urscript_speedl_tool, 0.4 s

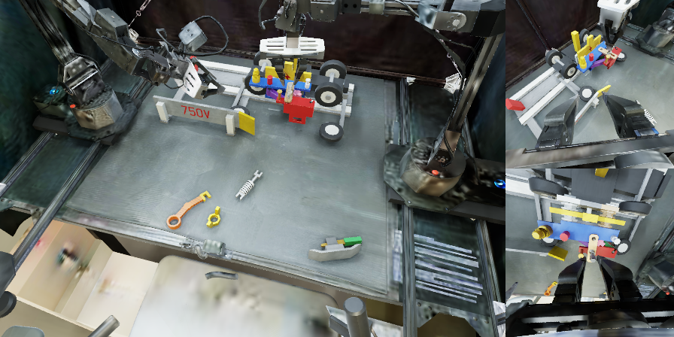R 90 536 673, 3 100 6, 100 -3 -7, 21. L -96 526 657, 71 57 42, 51 0 -86, 45. Camera 708, -1 81 59, 100 1 0

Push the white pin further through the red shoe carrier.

speedl(in_tool([-0.011, -0.004, -0.004, 0.02, -0.01, -0.01]), a=5) # right
rq_move(169) # right
speedl(in_tool([0.000, 0.000, 0.000, 0.00, 0.00, 0.00]), a=5) # left
rq_move(62) # left
